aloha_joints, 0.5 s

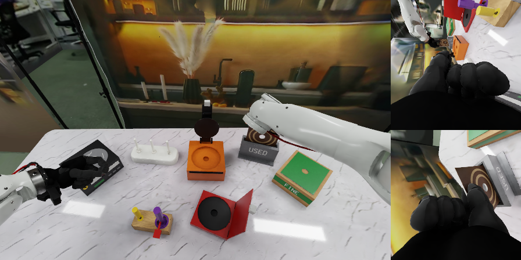R joints -16 -50 1 -77 -59 16 56, 599 -322 181, -8 -24 -97, -94 33 0, 2, tips 10 -140 185, 11 -162 187, 10 -130 121, 20 -128 110, 29 -125 98. L joints 109 -27 -90 -93 -43 -7 -33, 392 262 227, -14 -98 16, 70 -21 -68, 0, tips -23 156 175, -29 170 178, -16 137 116, -2 136 108, 9 134 100. Camera 74 -30 702, 71 1 -71, -1 -100 -2
[1.904, -0.463, -1.580, -1.623, -0.746, -0.127, -0.583, 0.00, -0.023, 0.156, 0.175, -0.029, 0.170, 0.178, -0.016, 0.137, 0.116, -0.002, 0.136, 0.108, 0.009, 0.134, 0.100, -0.287, -0.871, 0.019, -1.347, -1.029, 0.276, 0.979, 0.02, 0.010, -0.140, 0.185, 0.011, -0.162, 0.187, 0.010, -0.130, 0.121, 0.020, -0.128, 0.110, 0.029, -0.125, 0.098]

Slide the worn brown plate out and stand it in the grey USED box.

[1.904, -0.463, -1.580, -1.623, -0.746, -0.127, -0.583, 0.00, -0.023, 0.156, 0.174, -0.029, 0.170, 0.178, -0.016, 0.137, 0.116, -0.002, 0.136, 0.108, 0.009, 0.134, 0.100, -0.331, -0.902, 0.004, -1.291, -1.037, 0.304, 0.933, 0.00, 0.010, -0.141, 0.185, 0.010, -0.163, 0.187, 0.010, -0.130, 0.121, 0.020, -0.128, 0.110, 0.029, -0.125, 0.098]
